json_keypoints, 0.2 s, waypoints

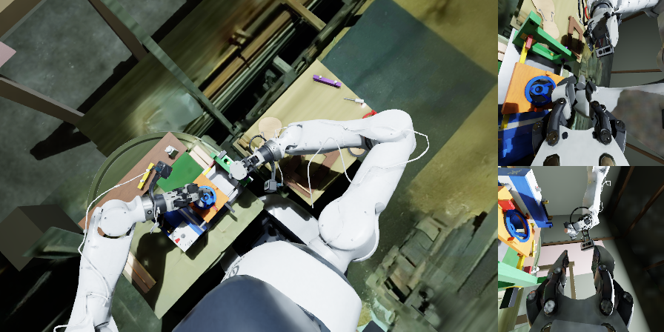R 305 -158 317, 23 95 18, -7 -17 98, 43. L 347 -40 313, -43 -77 -47, -57 -17 80, 17. Camera 231 -151 1132, 7 -8 -99, -73 -68 0
{"right": {"points": [277.3, -272.6, 294.5, 307.5, -152.6, 285.6, 303.0, -163.5, 347.7]}, "left": {"points": [398.4, 52.3, 369.3, 336.7, -43.4, 327.4, 357.5, -37.0, 298.1]}}

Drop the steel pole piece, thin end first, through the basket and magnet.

{"right": {"points": [252.9, -303.7, 299.5, 287.3, -186.3, 277.9, 286.6, -192.0, 342.1]}, "left": {"points": [394.1, 50.0, 370.3, 336.9, -40.8, 314.6, 355.6, -34.5, 292.9]}}
